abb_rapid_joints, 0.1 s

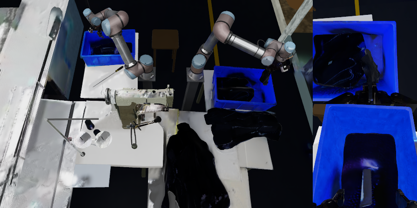R joints -50 -53 84 -110 -104 -53, -452 -695 262, -2 29 -96, 100 8 0, 87. L joints 153 -78 85 -96 -89 69, 136 802 492, -1 -1 -100, 9 100 -1, 9. Camera 1272 -132 2087, -45 0 -89, -2 100 1
T_ROB_R: MoveAbsJ [-50.4,-53.4,83.7,-109.9,-104.0,-52.9], vmax, fine, tool0;
T_ROB_R: g_MoveTo 87.4;
T_ROB_L: MoveAbsJ [153.2,-78.3,85.3,-96.4,-89.3,69.2], vmax, fine, tool0;
T_ROB_L: g_MoveTo 9.1;

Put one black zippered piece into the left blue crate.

T_ROB_R: g_MoveTo 87.6;
T_ROB_L: MoveAbsJ [161.2,-72.0,85.9,-103.7,-89.1,77.2], vmax, fine, tool0;
T_ROB_L: g_MoveTo 0.3;
